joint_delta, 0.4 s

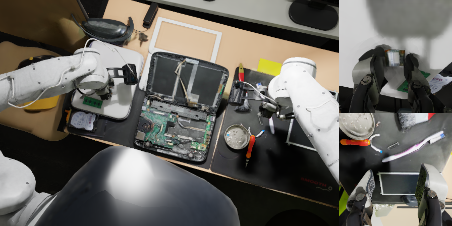R joints 16 -56 -27 -80 -16 -51 59, 473 -203 172, 0 0 -100, 99 17 0, 60. L joints 45 -31 -24 -102 34 -13 -71, 330 302 49, 1 0 -100, -82 -58 -1, 25. Camera 190 -8 1045, 16 7 -99, 41 -91 0

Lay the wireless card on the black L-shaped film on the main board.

R500500500500500500500499 L475487494444479517435489
